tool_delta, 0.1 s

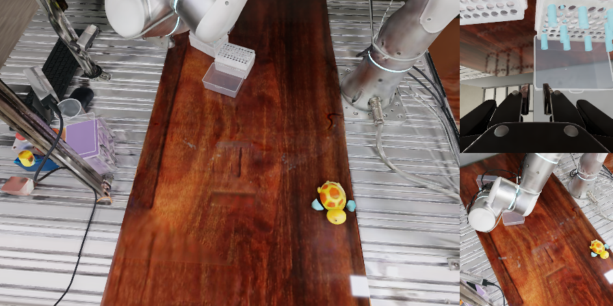R -22 548 775, 43 54 73, -86 -1 51, 16. Camera 691, 0 89 45, 100 0 0

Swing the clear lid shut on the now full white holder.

R490499504501511500500
